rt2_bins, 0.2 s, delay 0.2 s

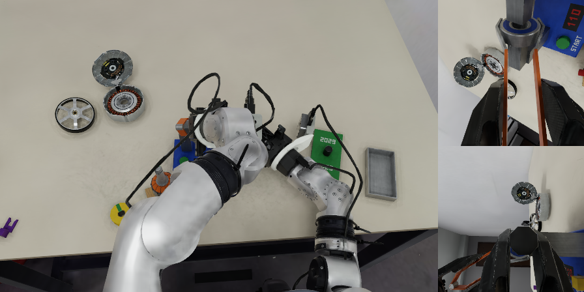R 417 -118 105, 88 48 0, 0 -1 -100, 19. L 403 -13 158, 57 21 -80, -82 20 -54, 30. Camera 60 31 687, 48 -12 -87, -25 -97 0

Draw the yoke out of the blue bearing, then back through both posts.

0 125 118 128 128 128 128 208 128 128 128 128 128 128 255
